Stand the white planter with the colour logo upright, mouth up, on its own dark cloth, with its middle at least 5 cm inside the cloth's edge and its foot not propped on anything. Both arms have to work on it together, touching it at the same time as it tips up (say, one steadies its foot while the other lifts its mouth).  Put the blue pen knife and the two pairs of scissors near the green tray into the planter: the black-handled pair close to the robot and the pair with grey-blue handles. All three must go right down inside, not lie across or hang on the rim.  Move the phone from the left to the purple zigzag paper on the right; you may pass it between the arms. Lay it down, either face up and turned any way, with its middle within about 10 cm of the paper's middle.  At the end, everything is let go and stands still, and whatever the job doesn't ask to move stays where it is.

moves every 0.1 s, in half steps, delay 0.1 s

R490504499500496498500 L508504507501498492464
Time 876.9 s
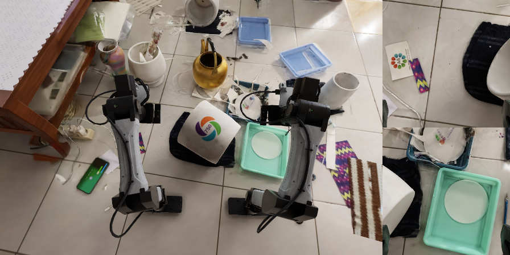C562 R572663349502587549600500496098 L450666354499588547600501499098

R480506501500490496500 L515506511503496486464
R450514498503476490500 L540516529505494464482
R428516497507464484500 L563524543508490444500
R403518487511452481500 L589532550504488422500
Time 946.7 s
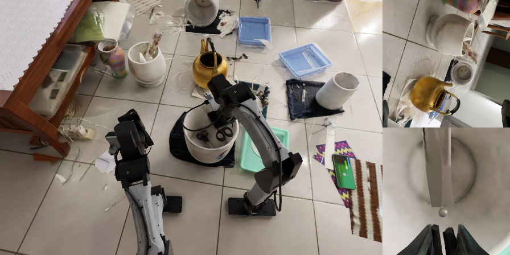C562 R519682350491598516587500549023 L446664345484546587472413541097

R496630498487498489490
R502630498489500491490
R504620498494502494490
R506616500
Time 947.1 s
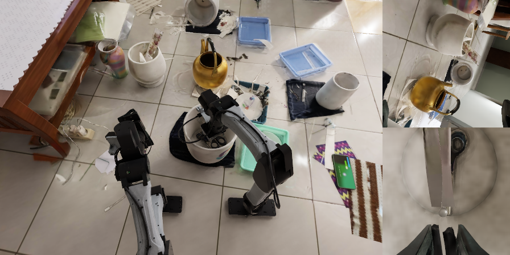C562 R516704350495599509585500552023 L446664345484546587472413541097

R506596500
R508580499
R506566500
R506560502
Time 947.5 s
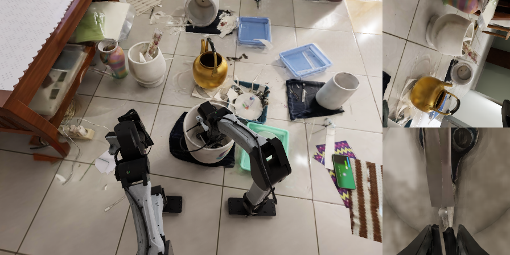C562 R517721349496600508586500552023 L446664345484546587472413541097

R506550502
R506542500
R506526498
R506514496
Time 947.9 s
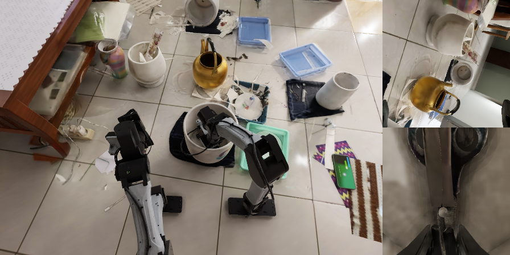C562 R516729350496600509586499552023 L446664345484546587472413541097

R506506496
R506506496
R506506496
R506504496
R506504494
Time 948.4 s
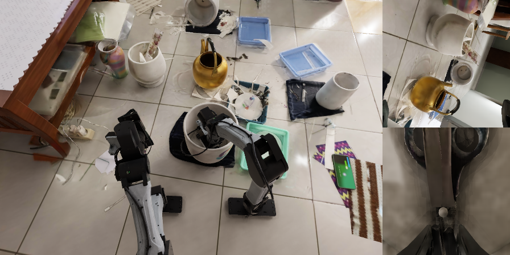C562 R517730350496599509586499551023 L446664345484546587472413541097

R504502496
R504502498
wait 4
R502500498498500500518
R502500498498500500518
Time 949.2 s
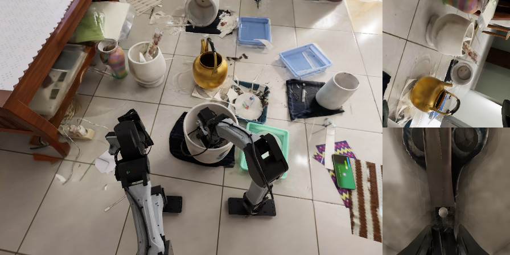C562 R517730350496599509586498551024 L446664345484546587472413541097

R500500498498498500515
R493494510
R493494512
R493494512
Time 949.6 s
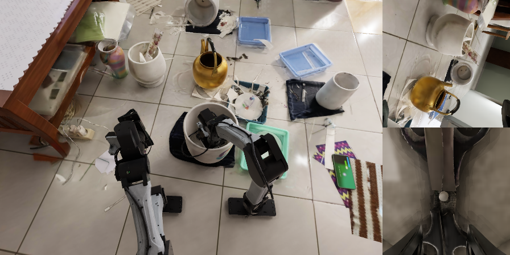C562 R518731348498600506586498552040 L446664345484546587472413541097

R493474510
R493454510
R491400511506500504500
R491354513508500507500
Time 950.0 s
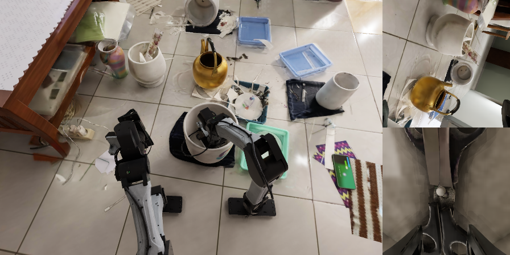C562 R518729347500600504585498552040 L446664345484546587472413541097

R487308519517500511500
R486284521523500514500
R494288522529502518500
R503302520533504520500
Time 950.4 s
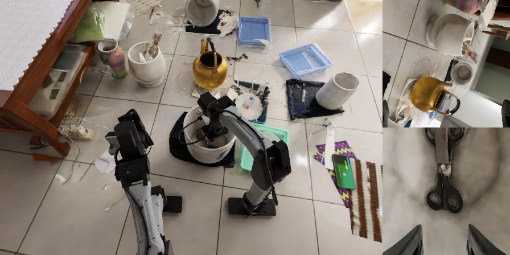C562 R518701348499600505585498552040 L446664345484546587472413541097

R548348534533520518500
R589388547533536516500
R633436550527550510500
R651464543524556506500
